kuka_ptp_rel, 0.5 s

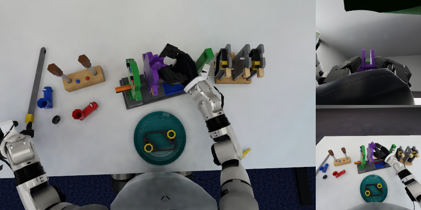R joints -34 -18 24 27 64 10 14, 368 -5 198, -13 74 65, 98 18 -1, 26, tips -12 65 124, -13 100 122, -48 41 56. L joints 0 48 16 16 -19 61 29, 232 452 39, 60 -5 -80, 8 100 0, 35, tips 10 55 125, 11 98 132, 47 35 55. Camera 155 15 692, 20 -1 -98, -3 -100 1

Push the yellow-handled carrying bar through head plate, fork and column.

R: PTP_REL {A1 0.24, A2 1.15, A3 0.48, A4 2.96, A5 -1.07, A6 -2.12, A7 1.99}
R: GRIP(1.8)
L: GRIP(41.2)
